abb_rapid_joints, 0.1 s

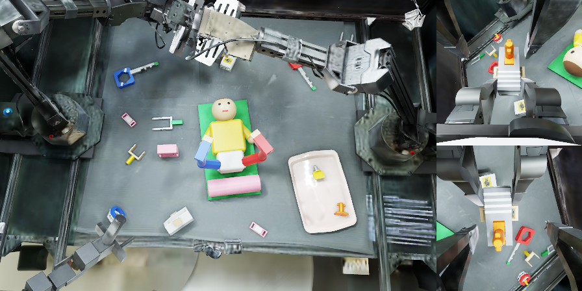R joints -11 39 -50 -30 102 9, 191 26 206, 48 -13 -87, 78 -38 49, 69. L joints 45 6 29 -83 41 -34, 208 42 160, -10 -86 -49, -79 37 -50, 31. Camera -292 25 909, 28 0 -96, 5 -100 1
T_ROB_R: MoveAbsJ [-10.9,39.5,-50.3,-30.1,101.6,9.1], vmax, fine, tool0;
T_ROB_R: g_MoveTo 69.5;
T_ROB_L: MoveAbsJ [44.5,5.9,29.2,-83.1,41.4,-33.5], vmax, fine, tool0;
T_ROB_L: g_MoveTo 31.1;

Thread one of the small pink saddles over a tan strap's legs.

T_ROB_R: MoveAbsJ [-7.1,41.8,-59.0,-31.2,108.2,11.6], vmax, fine, tool0;
T_ROB_R: g_MoveTo 70.6;
T_ROB_L: MoveAbsJ [45.3,5.9,29.4,-83.1,41.4,-33.4], vmax, fine, tool0;
T_ROB_L: g_MoveTo 0.0;
